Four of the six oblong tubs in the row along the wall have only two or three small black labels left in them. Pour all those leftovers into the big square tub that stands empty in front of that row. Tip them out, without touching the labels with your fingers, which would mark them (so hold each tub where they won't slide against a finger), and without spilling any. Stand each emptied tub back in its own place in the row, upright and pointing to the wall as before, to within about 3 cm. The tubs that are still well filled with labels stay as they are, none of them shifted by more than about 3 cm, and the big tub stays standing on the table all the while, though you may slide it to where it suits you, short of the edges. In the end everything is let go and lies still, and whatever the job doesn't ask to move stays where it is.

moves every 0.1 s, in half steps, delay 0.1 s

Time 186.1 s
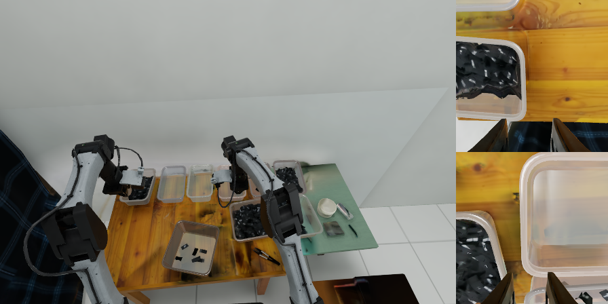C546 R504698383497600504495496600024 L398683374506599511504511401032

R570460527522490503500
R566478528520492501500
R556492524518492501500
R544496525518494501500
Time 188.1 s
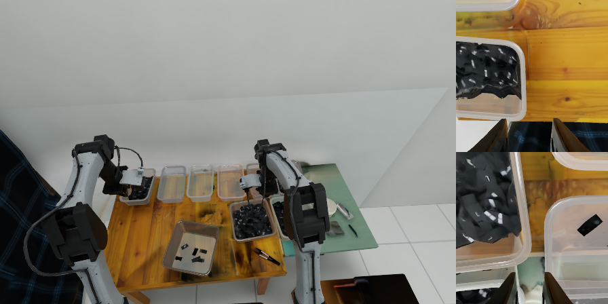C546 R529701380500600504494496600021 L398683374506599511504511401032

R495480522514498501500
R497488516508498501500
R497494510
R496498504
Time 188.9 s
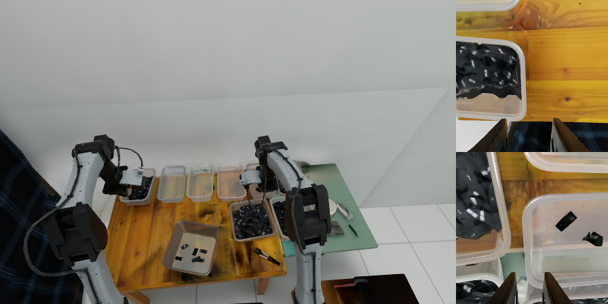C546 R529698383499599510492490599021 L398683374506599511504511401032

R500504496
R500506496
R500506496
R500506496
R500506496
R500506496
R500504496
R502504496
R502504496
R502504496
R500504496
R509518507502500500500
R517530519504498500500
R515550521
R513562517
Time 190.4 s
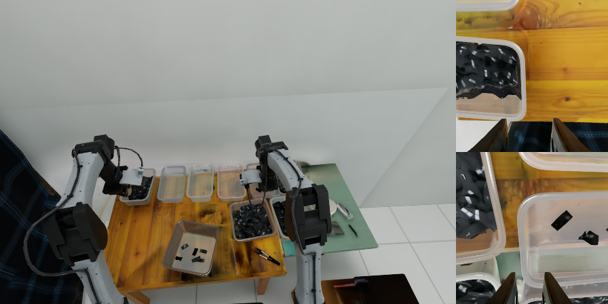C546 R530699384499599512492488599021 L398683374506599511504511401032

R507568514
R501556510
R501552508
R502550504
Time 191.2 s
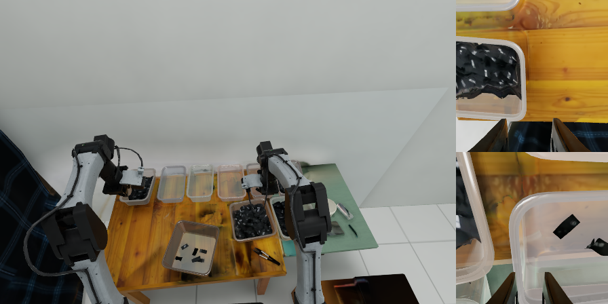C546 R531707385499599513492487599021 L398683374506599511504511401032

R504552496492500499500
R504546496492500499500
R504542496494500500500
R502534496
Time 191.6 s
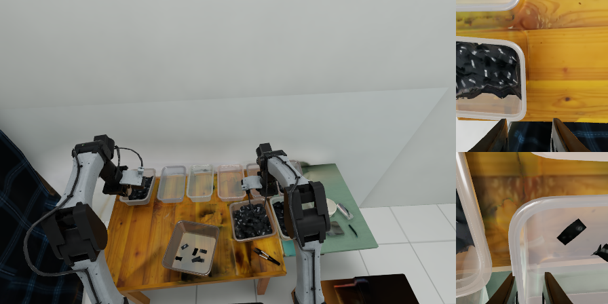C546 R531710385499599512492488599021 L398683374506599511504511401032

R504532496
R504528498
R504528498
R504524498
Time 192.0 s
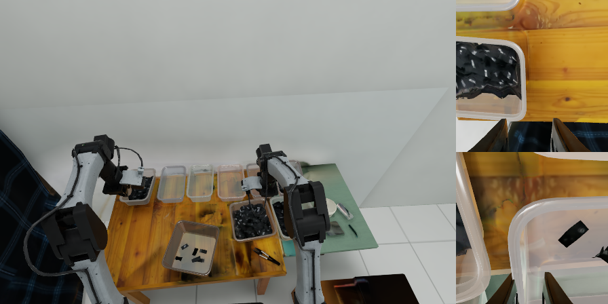C546 R531711385499599512492488599021 L398683374506599511504511401032

R504520498
R502510498
hold
hold
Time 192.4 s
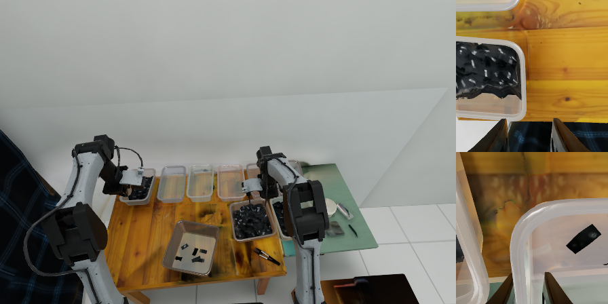C546 R531714385499599510492490599021 L398683374506599511504511401032

hold
R498498498500500500480
R498498498500500500480
R498498498500500500494
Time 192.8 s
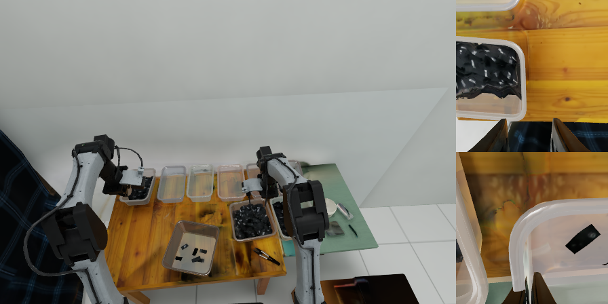C546 R531714385499599511492489599002 L398683374506599511504511401032

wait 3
R500488494496500500499
R501478490
R503462480490500499499
R504446470486500497499
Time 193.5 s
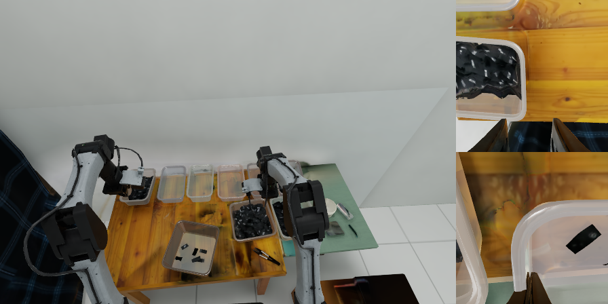C546 R531714385499599510492490599002 L398683374506599511504511401032

R504424472488500497499
R503412482492500499499
R502402496500500500499
R500396506506500500499
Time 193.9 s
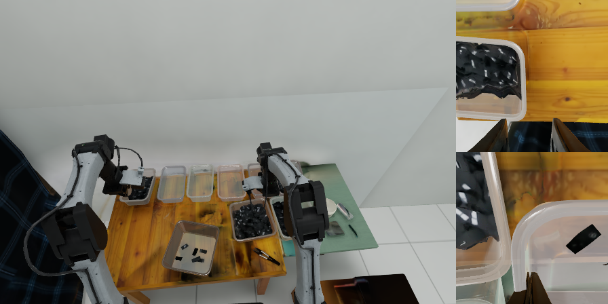C546 R532706383500600505492495600002 L398683374506599511504511401032

R499396510508500501499
R497396512510500501499
R500422504506500502499
R500450494
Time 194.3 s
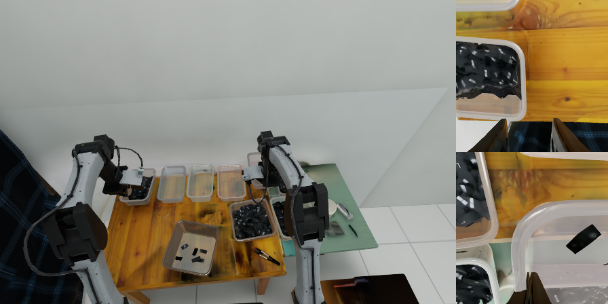C546 R531693387499599511492489599002 L398683374506599511504511401032

R501474488
R499476490
R500476496
R500476498
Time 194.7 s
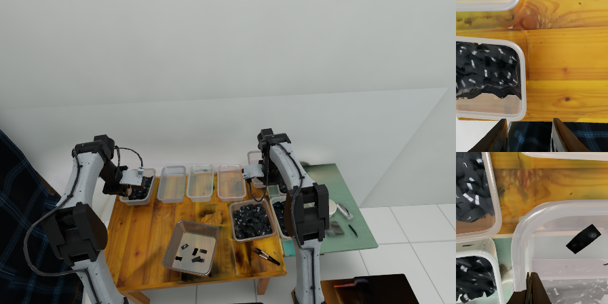C546 R531693385499600509492491599002 L398683374506599511504511401032

R500478500
R500482500
R500488500
R498492500
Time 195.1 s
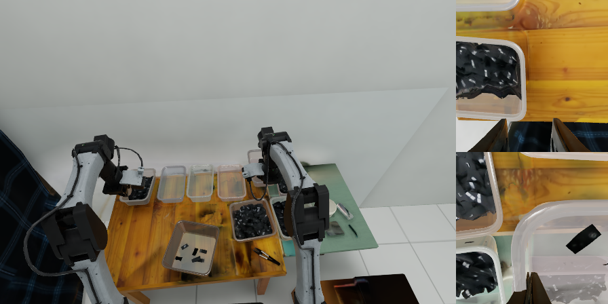C546 R531691385499600509492491599002 L398683374506599511504511401032

R498494500
R498494502
R500494502
R500494502
R498494502
R498494502
R498496500
hold
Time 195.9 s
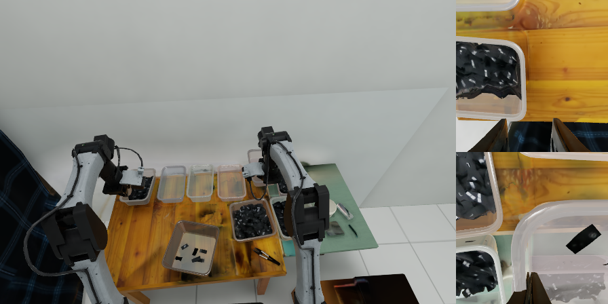C546 R531690385499600509492491599002 L398683374506599511504511401032

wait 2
R485488485498504506499
R470478470495508510499
R451472451489512519499
R434472436484516525499
R421476429480518531499
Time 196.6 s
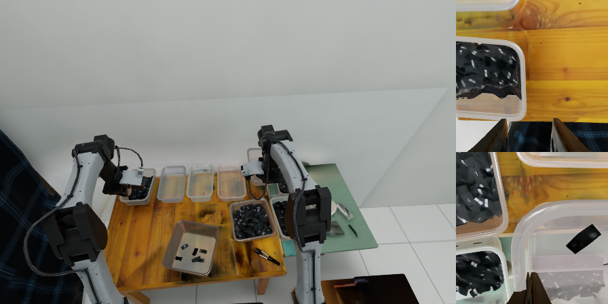C546 R529686383496599510494490599002 L398683374506599511504511401032

R417482425476522534499
R419484425474522534499
R419484427474522534499
R419484427476520534499
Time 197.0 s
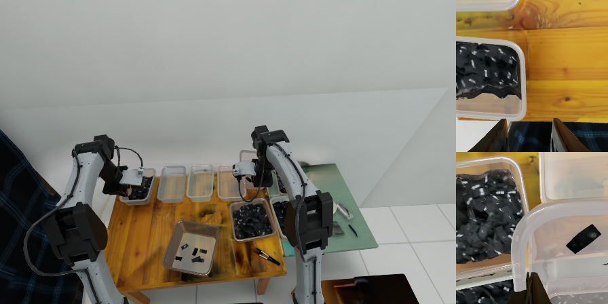C546 R516680373480598504503496600002 L398683374506599511504511401032

R419482427476520532499
R417480427476520532499
R417478431476520532499
R417480433476520534499
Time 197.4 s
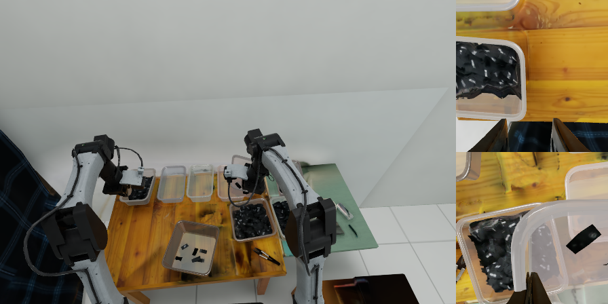C546 R505676363467594499509505599002 L398683374506599511504511401032

R416480437478520534499
R414478444480520533499
R412476448482520535499
R411474452482520535499
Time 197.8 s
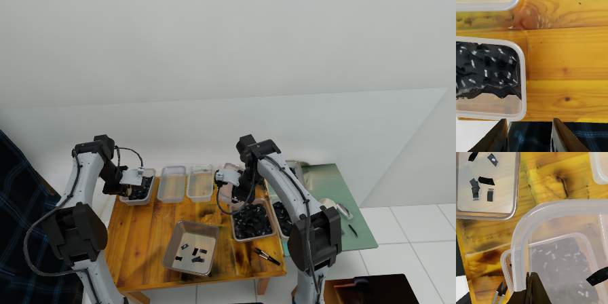C546 R495671352455589493515515598002 L398683374506599511504511401032

R411474454482520537499
R409472458482520537499
R409470458483520539499
R407466460483520541499
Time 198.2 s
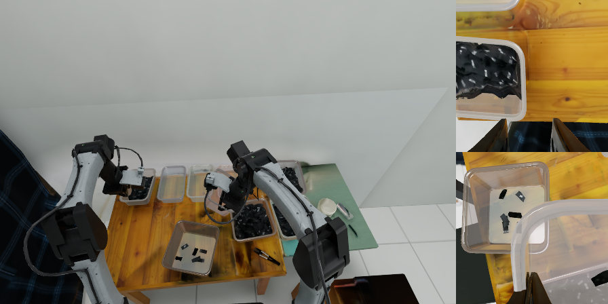C546 R485668344444583492519522596002 L398683374506599511504511401032

R407462462483520543499
R408456466481520545499
R406452470481520547499
R406446472481520551499
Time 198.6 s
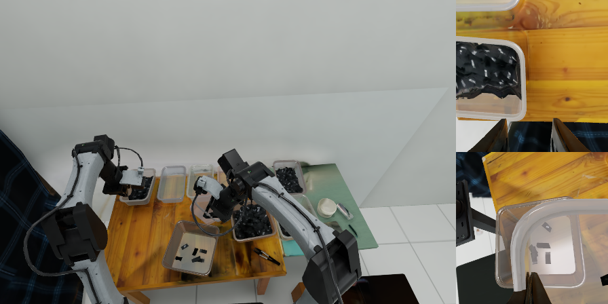C546 R474663336431572492523532592002 L398683374506599511504511401032

R408440474483520553499
R412436470484518555499
R416430466484516559499
R423432463482516559499
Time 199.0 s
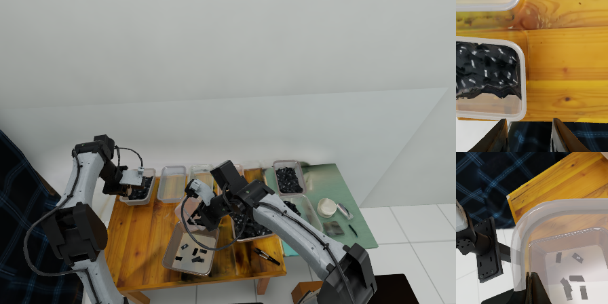C546 R462656328416554494524546586002 L398683374506599511504511401032

R429430465482514561499
R440428472482514563499
R448426477484516563499
R459426483484516565499
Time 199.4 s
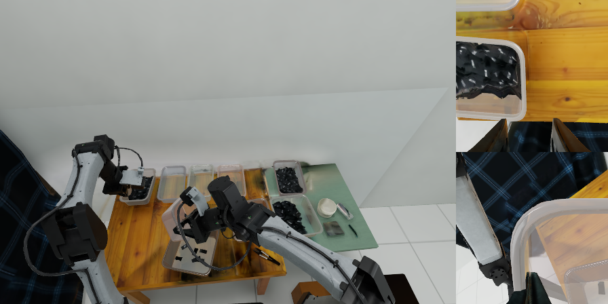C546 R456653321407537495519558579002 L398683374506599511504511401032

R467424486486518565499
R480426493486520567499
R490424499486522567499
R502426502487522569499
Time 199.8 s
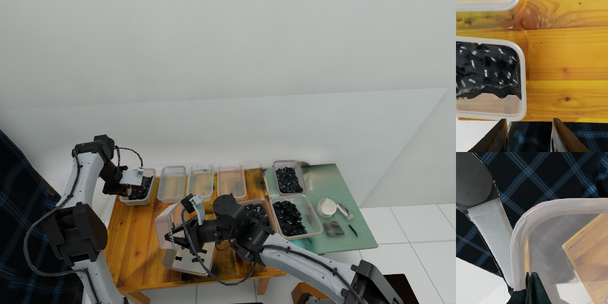C546 R452650316401515498509570571002 L398683374506599511504511401032

R512424501487522571499
R524436502487522569499
R532446502486522567499
R532474504484520555499
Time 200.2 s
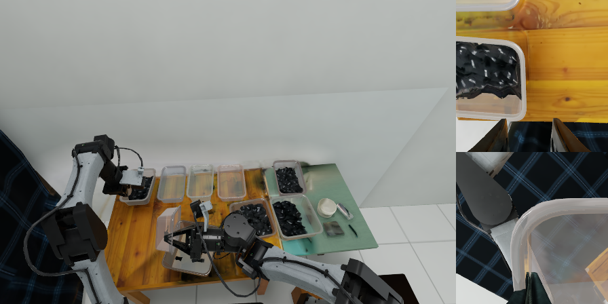C546 R453647314401489507496578563002 L398683374506599511504511401032

R527496508485516543499
R521512511484514533499
R517504509490512527499
R516502507491510523499
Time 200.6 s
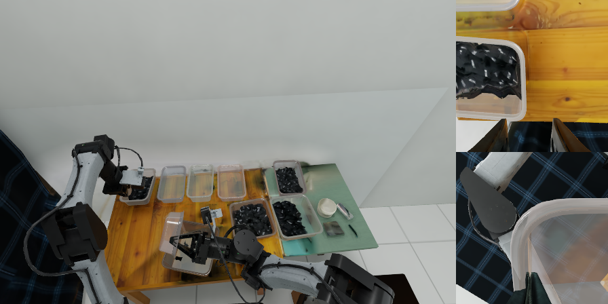C546 R456651314403480514491582556002 L398683374506599511504511401032

R516500505495508520499
R515508507493508516499
R512514505493508513499
R512512505493508513499
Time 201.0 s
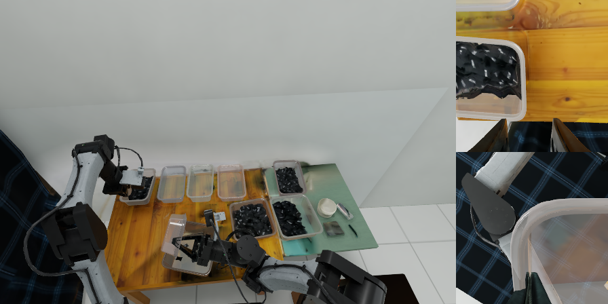C546 R457652314404477516489583554002 L398683374506599511504511401032

R512512505495506512499
R510516505495506510499
R510514505495506510499
R510506505497508510499
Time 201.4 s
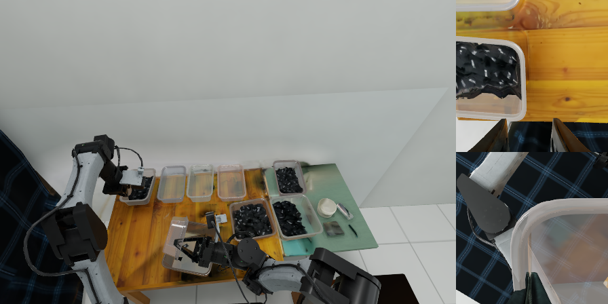C546 R457655314404477517489584552002 L398683374506599511504511401032

R510500505497506510499
R508498503499506510499
R508498503499506510499
R508500503499506510499
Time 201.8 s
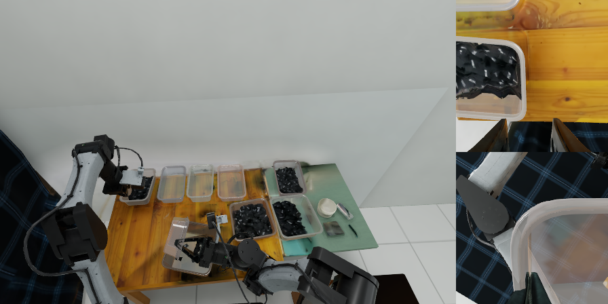C546 R458655315405476518488584552002 L398683374506599511504511401032

R508502503499506508499
R506498502499504508499
R506486500501502510499
R506482500503502510499
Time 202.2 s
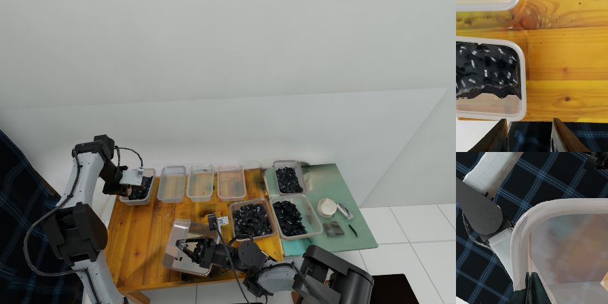C546 R458657315405475521489585551002 L398683374506599511504511401032

R504486498502500506499
R502494498
hold
hold
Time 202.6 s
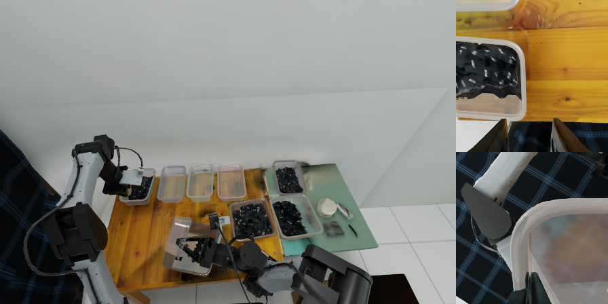C546 R459655315406472521486584552002 L398683374506599511504511401032

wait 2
R488514495503494486499
R475524492506490472499
R467534486509484457499
R463528482515478451499
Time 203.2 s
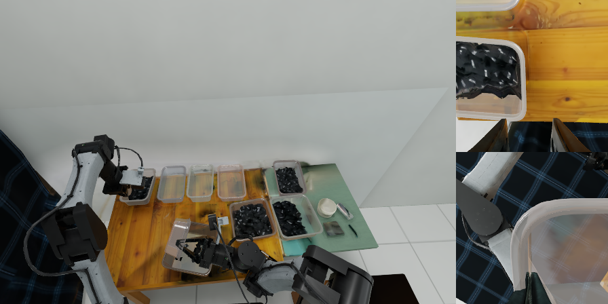C546 R457659315404481520494586550002 L398683374506599511504511401032

R466526478519472449499
R474538476518470445499
R486540473520468445499
R496534476522468446499
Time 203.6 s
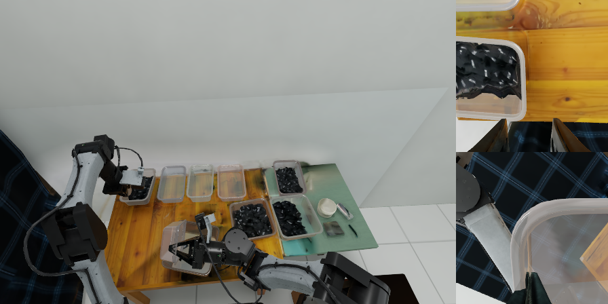C546 R452661312400499509505583556002 L398683374506599511504511401032

R507516482525466452499
R515506483525466456499
R525502484525464458499
R533502484525464458499
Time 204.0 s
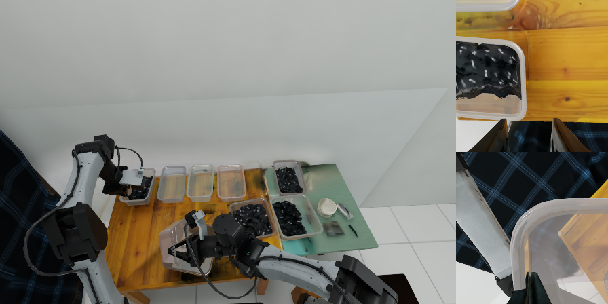C546 R452664312402522498515574565002 L398683374506599511504511401032

R543504485525464458499
R549506487525464458499
R558512492523462458499
R562518496521462456499
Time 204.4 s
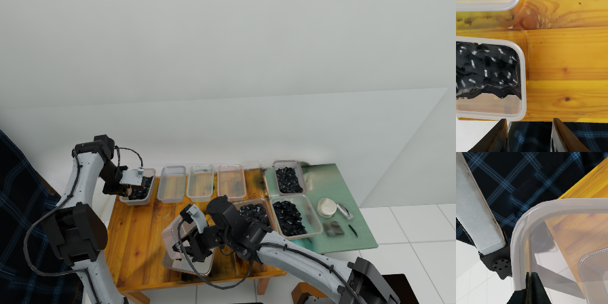C546 R456663314410542491520558579002 L398683374506599511504511401032

R568528503519462455499
R576532505519460453499
R581526519517462455499
R582520529517466459499
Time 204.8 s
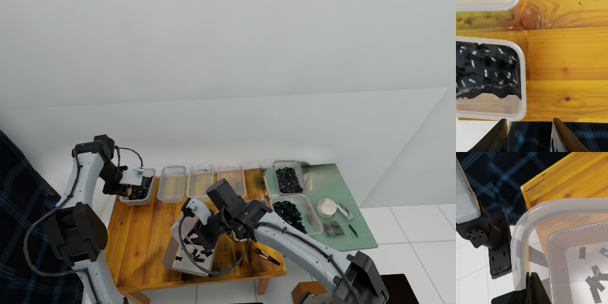C546 R463665320420559488520545587002 L398683374506599511504511401032

R583520539517470461499
R585522538515472461499
R585522540514474463499
R585522540512476463499
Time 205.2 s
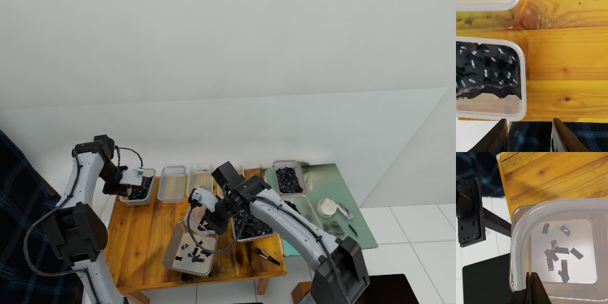C546 R474667332434574489517529594002 L398683374506599511504511401032

R585522538510476465499
R583522539508478465499
R583522537506478468499
R583520539504480468499
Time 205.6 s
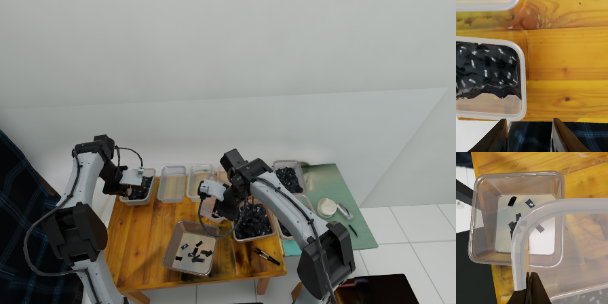C546 R482670342445583493514518597002 L398683374506599511504511401032

R583520537504480468499
R583520537504482468499
R582520535502482470499
R582520535500482470499
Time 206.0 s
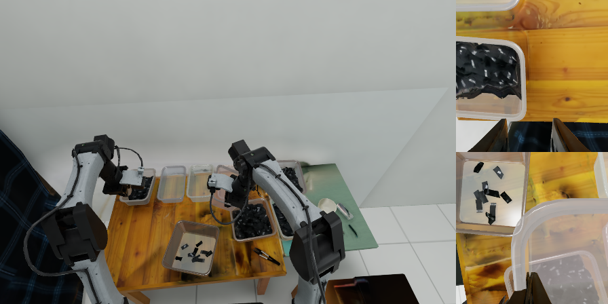C546 R493674353457590498510508599002 L398683374506599511504511401032

R583520537500482470499
R583520537500482470499
R582520535500484470499
R582520535500484470499
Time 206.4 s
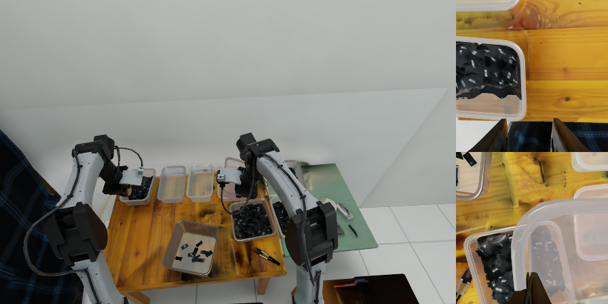C546 R504678365471596504505498600002 L398683374506599511504511401032

R582520535500484468499
R581522537500484468499
R581522537500484468499
R581524539500484470499
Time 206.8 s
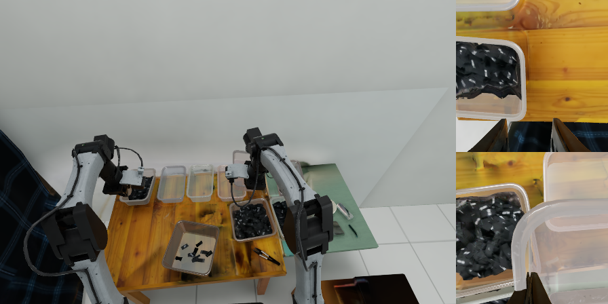C546 R513680374482598509500491600002 L398683374506599511504511401032

R579524543502484472499
R575526547504486474499
R562524558509490481499
R549524569513494487499
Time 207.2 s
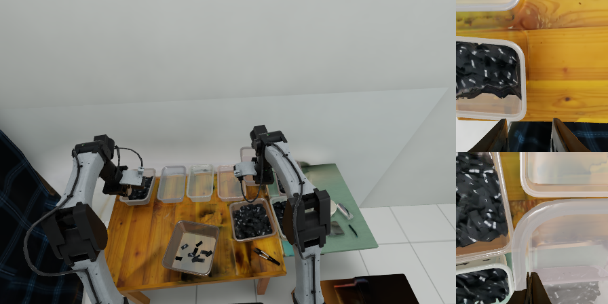C546 R524685384495599514493485599002 L398683374506599511504511401032

R536540558512498493499
R527558540506498496499
R521578509496498496499
R518592497492498497499
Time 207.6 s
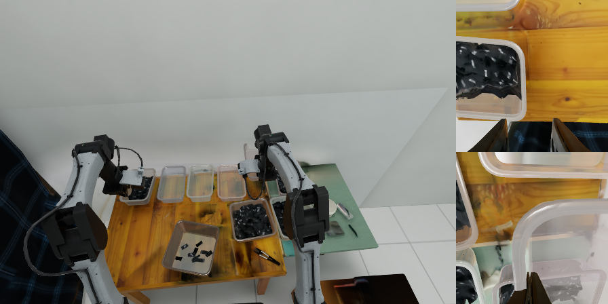C546 R527692390497598520492480598002 L398683374506599511504511401032

R516570497494500498499
R515562491492500499499
R515558483488500499499
R515562477486498497499
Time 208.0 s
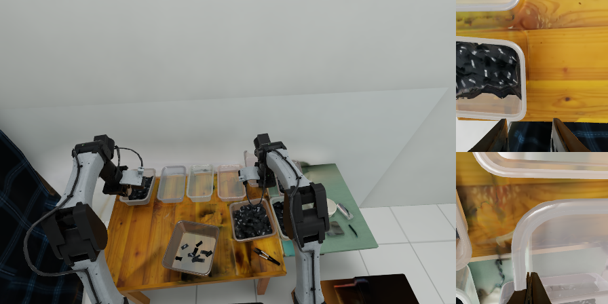C546 R528701390497598519492481598002 L398683374506599511504511401032

R515550479486498497499
R516548477484498497499
R516546475484500497499
R516548469482500497499
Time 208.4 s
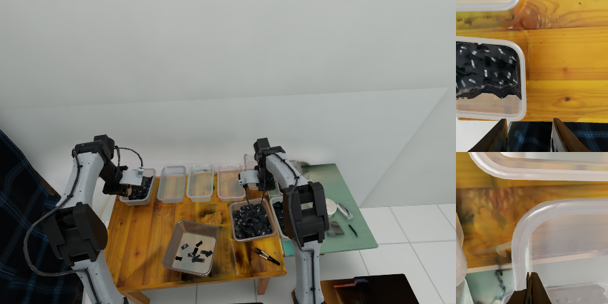C546 R528706390497598519492481598002 L398683374506599511504511401032

R516546469482500497499
R516542469482500497499
R516540471482500497499
R516540469482500497499
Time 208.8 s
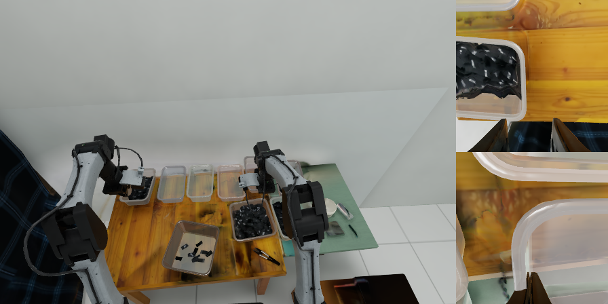C546 R528709389498598517492482598002 L398683374506599511504511401032

R516540469482500497499
R516536469482500497499
R516530471484500497499
R516526473484500497499
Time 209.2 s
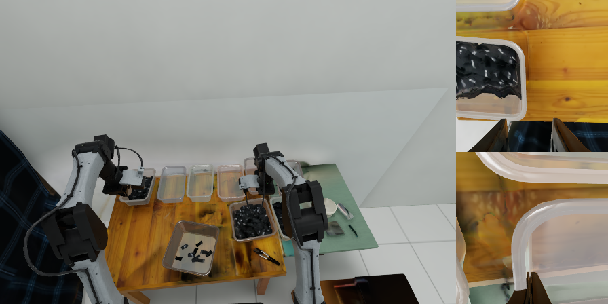C546 R528711389498599517492483598002 L398683374506599511504511401032

R516524471484500497499
R516522473484500497499
R516522471484500497499
R514520473484498497499
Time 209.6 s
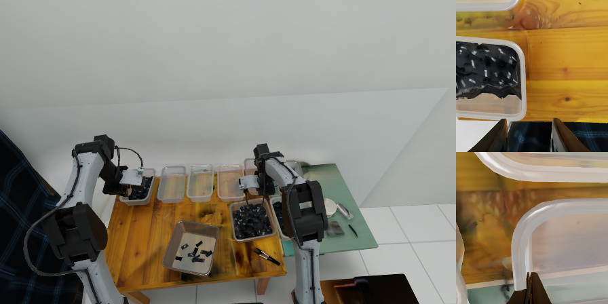C546 R529712388498599516492483598002 L398683374506599511504511401032

R508514475486498499499
R505508480490498499499
R501502486494498498499
R501500486494500500499
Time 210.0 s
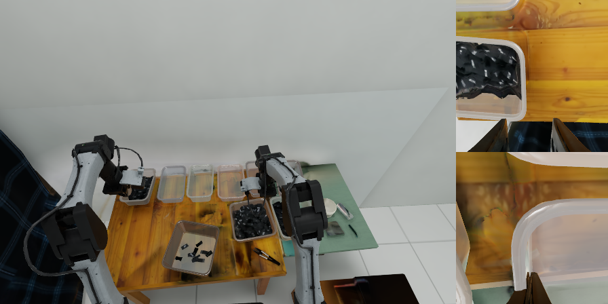C546 R530714387499599513492487599002 L398683374506599511504511401032

R499500488
R499500488
R501500488
R501500488494500498519
R501498490496500498519
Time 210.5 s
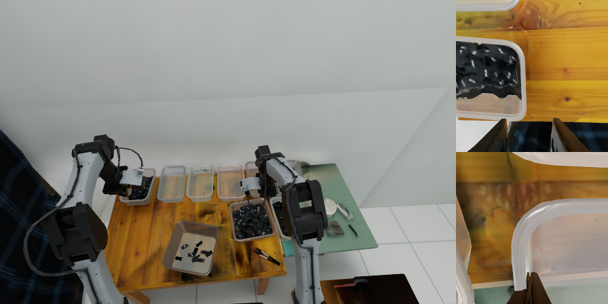C546 R530714386499599512492488599006 L398683374506599511504511401032

R501486488494500498514
R500472498500500500500
R500452496498500500500
R500432494498500500500
